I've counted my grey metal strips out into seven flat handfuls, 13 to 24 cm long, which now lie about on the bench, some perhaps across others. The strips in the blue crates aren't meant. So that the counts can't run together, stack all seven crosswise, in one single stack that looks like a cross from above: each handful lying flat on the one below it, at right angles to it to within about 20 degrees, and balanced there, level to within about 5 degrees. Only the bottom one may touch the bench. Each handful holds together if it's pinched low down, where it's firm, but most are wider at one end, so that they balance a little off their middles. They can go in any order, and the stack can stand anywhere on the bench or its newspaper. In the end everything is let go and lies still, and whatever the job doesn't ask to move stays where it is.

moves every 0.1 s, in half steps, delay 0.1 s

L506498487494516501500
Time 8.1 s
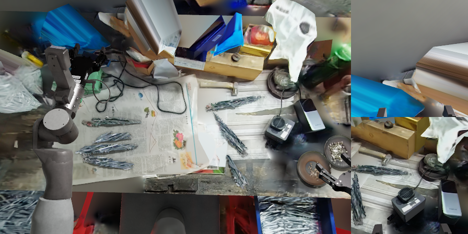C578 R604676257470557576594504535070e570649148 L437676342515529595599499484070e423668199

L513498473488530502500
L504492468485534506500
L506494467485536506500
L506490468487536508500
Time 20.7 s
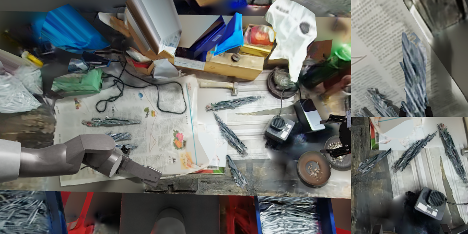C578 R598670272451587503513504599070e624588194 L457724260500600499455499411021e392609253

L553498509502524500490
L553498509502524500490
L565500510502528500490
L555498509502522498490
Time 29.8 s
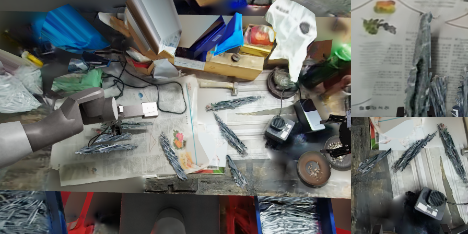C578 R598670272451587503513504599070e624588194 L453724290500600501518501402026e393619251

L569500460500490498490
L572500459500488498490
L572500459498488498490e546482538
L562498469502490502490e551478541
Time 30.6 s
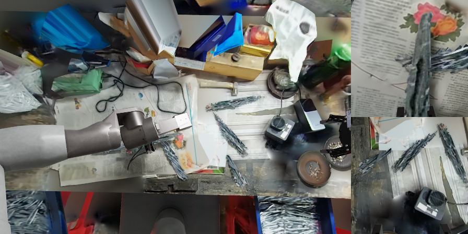C578 R598670272451587503513504599070e624588194 L480724274500600500537500407026e409626258

L560500471500492498490
L539502481500494500490
L532502482500494500490e534484518
L532502486e537472523
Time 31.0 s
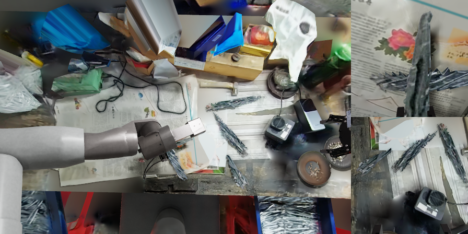C578 R598670272451587503513504599070e624588194 L488724269500600500543500409026e416628259

L525500493502498500490
L519500494
L517500492500496500490e528476516
L515502490e530470518
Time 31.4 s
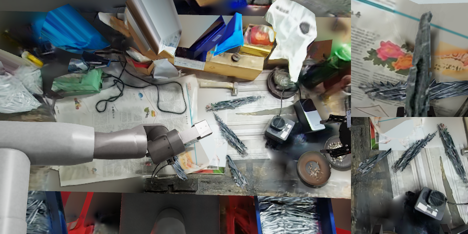C578 R598670272451587503513504599070e624588194 L494724266501600499546498411026e422624262

L512500499504498502490
L512500498
L515500494
L511502495e517484508
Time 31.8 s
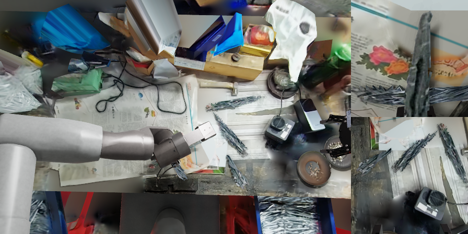C578 R598670272451587503513504599070e624588194 L496724265500600500547500412026e426621264

L506502497e511484507
L500498504
hold
hold
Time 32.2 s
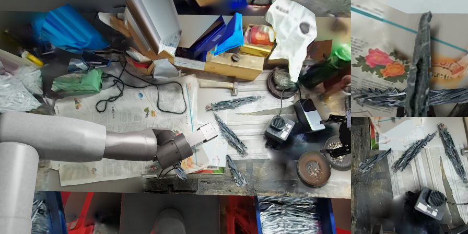C578 R598670272451587503513504599070e624588194 L497725265500600500547500412026e428620265

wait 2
L502512500
L502524500
L500526498
L500520496
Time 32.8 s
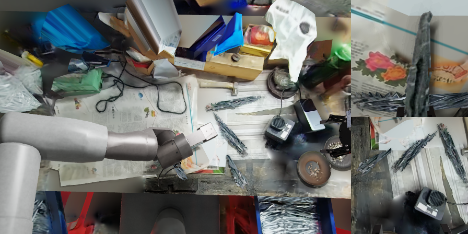C578 R598670272451587503513504599070e624588194 L497727265500600501547501412026e429621265

L502514498
L502510498e508494503
L500506500500500500514e506492503
L498502502500500500510
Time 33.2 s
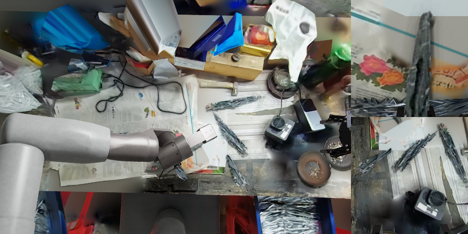C578 R598670272451587503513504599070e624588194 L497730265500600500547500412026e430622264

L500500502500500500508
hold
hold
hold
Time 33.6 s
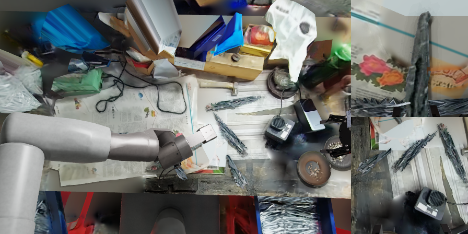C578 R598670272451587503513504599070e624588194 L497730265500600500547500412035e429621265

L491472505
L483446506500502500500
L462452515500508498500
L441474521500512498500
L427486523500512500500e449448502
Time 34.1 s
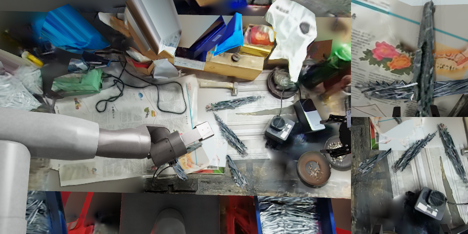C578 R598670272451587503513504599070e624588194 L492722267501600500543500410035e424615266

L427492521500514502500e457444503
L424494527502514502500
L423500523500512502500
L452500510500506500500
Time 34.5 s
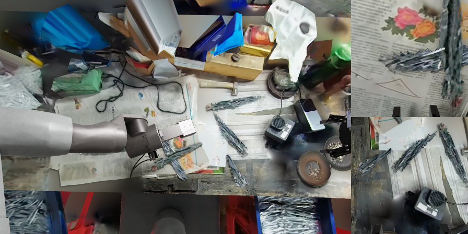C578 R598670272451587503513504599070e624588194 L478721272501600500534500406035e414607265

L454498510500506500500e480466498
L444498515500512500500e474460495
L422498527502514502500
L452500514500506502500
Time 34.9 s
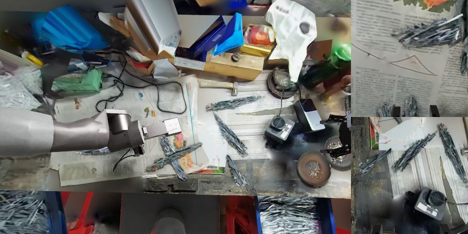C578 R598670272451587503513504599070e624588194 L465721275501600501525500403035e408601264

L452500512500506502500
L446500515500510500500
L433500518500510500500e451494476
L452498512500508500500e455506476
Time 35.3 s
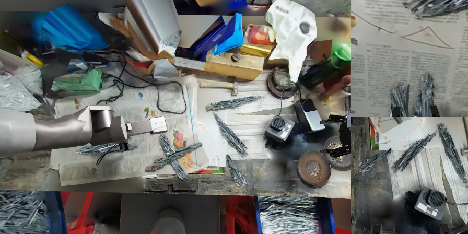C578 R598670272451587503513504599070e624588194 L456721278500600501520501402035e403597262

L465504506498504500500
L473508505
L471508508500504500500e476512485
L475506509e472518482
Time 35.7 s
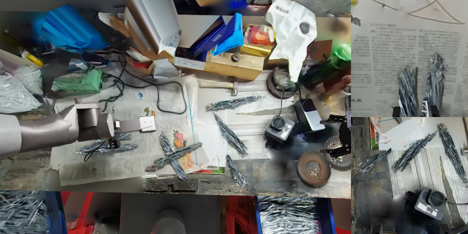C578 R598670272451587503513504599070e624588194 L449722280500600500515500401035e397597258

L484506502498500500500
L486504502500502500500
L485504504
L484504502500502500500e482516486
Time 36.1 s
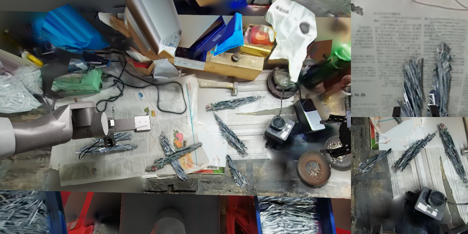C578 R598670272451587503513504599070e624588194 L446723281500600501513501401035e394599256

L485504504e480520483
L492504499
hold
hold
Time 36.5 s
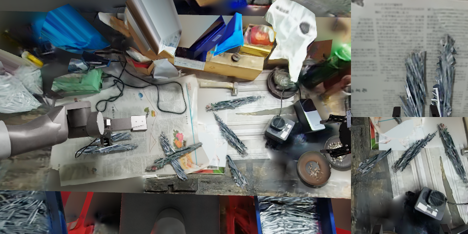C578 R598670272451587503513504599070e624588194 L443723282500600501512501401035e391601254

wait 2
L508524503500502500495
L515546506500502500495
L514544502
L506532499
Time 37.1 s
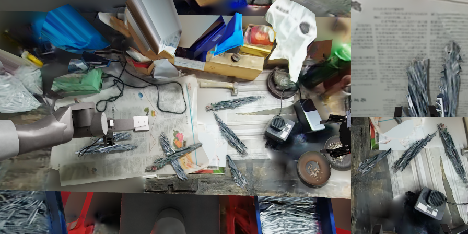C578 R598670272451587503513504599070e624588194 L445729283500600501512501401031e393604255

L502518500e499526496
L502512500e497522494
L502508498498498500468
L500506500500498500468
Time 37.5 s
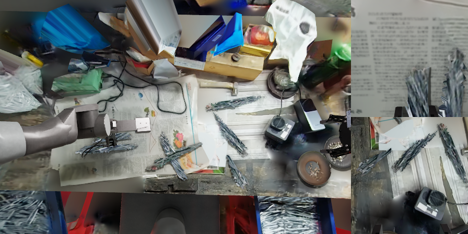C578 R598670272451587503513504599070e624588194 L445732283500600501512500401026e394608255

L500504500500500500479
L500502500500500500479
L506472497500504500479
L513442494500510500490
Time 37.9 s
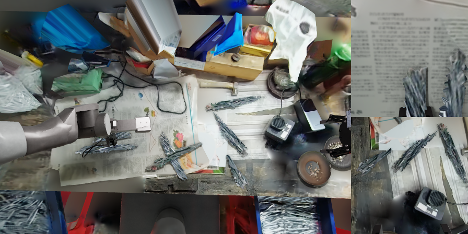C578 R598670272451587503513504599070e624588194 L445731282500600500511500401021e395607256

L540448489500524500490
L556472485502536500490
L568492474500542500490e537498525
L566496474500542500490e539504523
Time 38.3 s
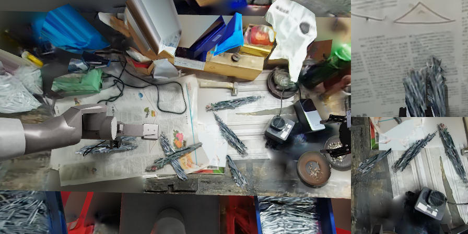C578 R598670272451587503513504599070e624588194 L453724280500600501493501400021e397603258

L568498474498540500490
L568500472498542500490
L565500476500542500490
L565500476500542500490e550504520
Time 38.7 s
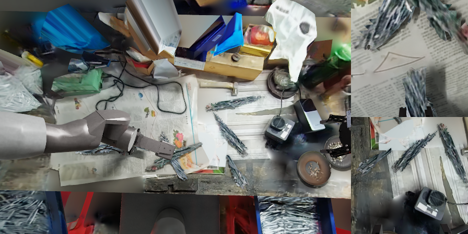C578 R598670272451587503513504599070e624588194 L466724275500600500465500406021e407603263

L565498478500542500490e550506516
L568500474500540498490
L568500474500540500490
L563500476500540500490
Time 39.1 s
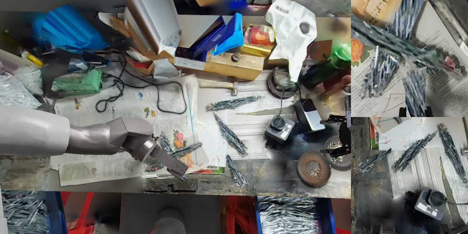C578 R598670272451587503513504599070e624588194 L481724269500600500437500423021e418604267

L539498491500524500490
L531500492500522500490e522510503
L535500490502524500490e524514501
L543500481498524500490
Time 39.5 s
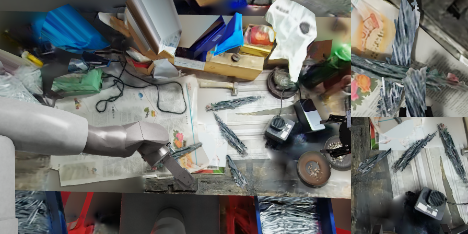C578 R598670272451587503513504599070e624588194 L487724267500600501425500434021e425603268

L528500487498516500490
L521500495500512500490
L519500494502512500490e506514499
L521498495502512500490e504518499
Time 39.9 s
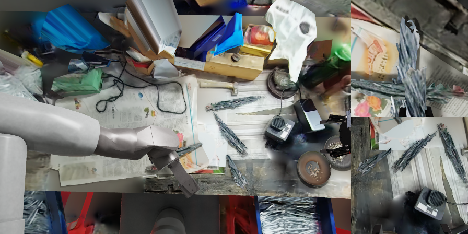C578 R598670272451587503513504599070e624588194 L493724265500600500417500444021e430605269

L519500490498508498490
L517500494498508498490
L517500494500510500490
L517500494500510500490
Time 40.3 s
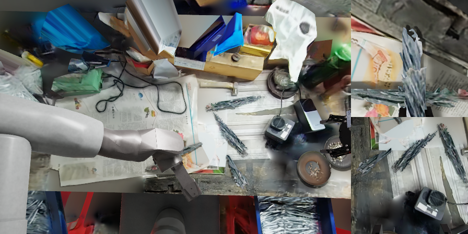C578 R598670272451587503513504599070e624588194 L496724264500600500414500449021e431607268

L513500496500508500490e502514498
L504500500e494514497
L502500496
hold
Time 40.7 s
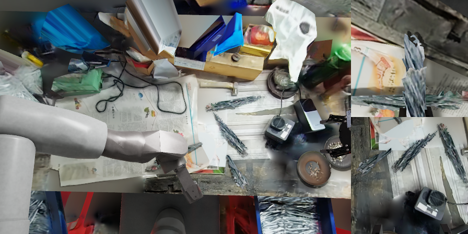C578 R598670272451587503513504599070e624588194 L498724263500600500412500453021e432608268

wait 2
L500512500
L500526502500502500490
L500528500
L500522498
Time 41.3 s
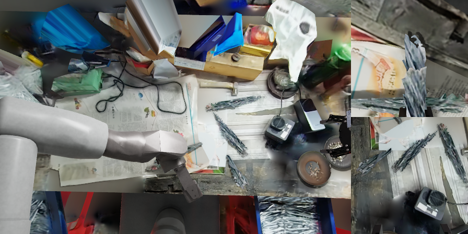C578 R598670272451587503513504599070e624588194 L498727263500600500412500453021e432610268

L500514500500502500490e495524495
L500512500e491524495
L500506496498500500514
L502502498498500500510
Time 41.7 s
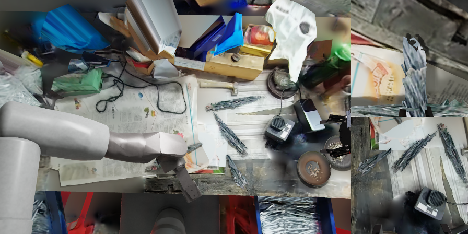C578 R598670272451587503513504599070e624588194 L498730263500600501411500454021e432614267

L502500502500500500508
hold
hold
hold
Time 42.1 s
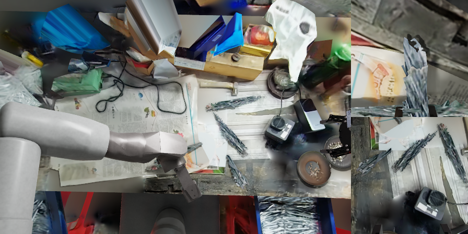C578 R598670272451587503513504599070e624588194 L498730263500600500411500454030e431613267

L492470501500496500509
L484440502500492500509
L461448507500478500506
L438472510500466498500
L453490506500476500500
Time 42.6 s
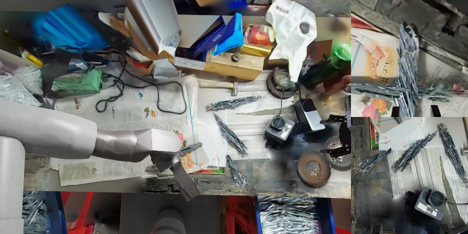C578 R598670272451587503513504599070e624588194 L492722264500600500417500445038e425609267

L453496504500476500500
L441498505500468498500
L451500504500476500500
L453500502498474500500
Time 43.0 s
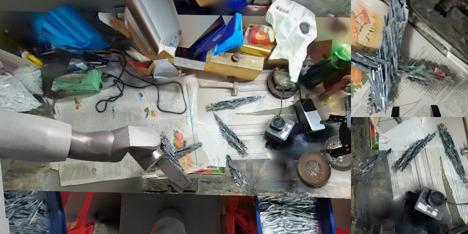C578 R598670272451587503513504599070e624588194 L481721266500600501429500430038e413609264

L443498503498466500500
L453502504500476500500
L455500503500476498500
L441498505500466498500
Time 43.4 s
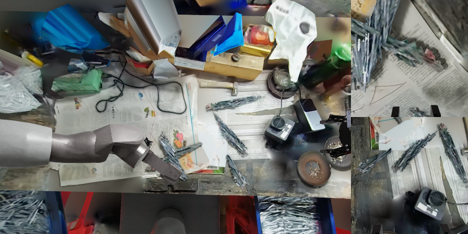C578 R598670272451587503513504599070e624588194 L472721267500600501443500418038e404610260

L451500504498474500500
L455500503498476500500
L443500505500468500500
L453502504500476500500
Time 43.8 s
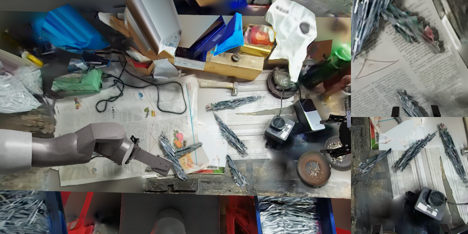C578 R598670272451587503513504599070e624588194 L462721268500600500461500408038e395611255

L455500503500476500500
L443498505500468498500
L453500504500474500500
L459500503498478500500
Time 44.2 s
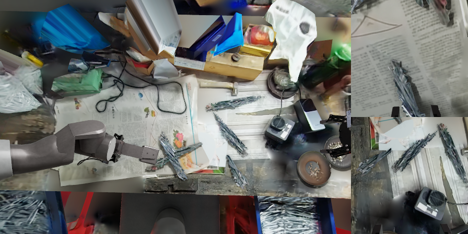C578 R598670272451587503513504599070e624588194 L451721269500600501479501402038e386611248

L461500503500476498500
L453500506500476500500
L470500500500484500500
L477504503500488500500
